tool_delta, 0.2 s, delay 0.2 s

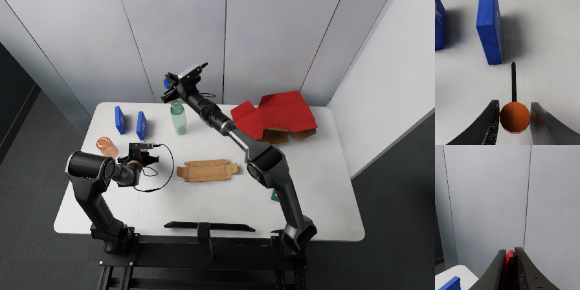R -174 630 667, -68 -4 73, 74 -2 68, 5. L -326 921 516, -7 59 80, 100 3 6, 24. Camera 978, 0 86 51, 100 0 0

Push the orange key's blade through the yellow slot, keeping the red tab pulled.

R485500500499499501495 L566521483488489519476
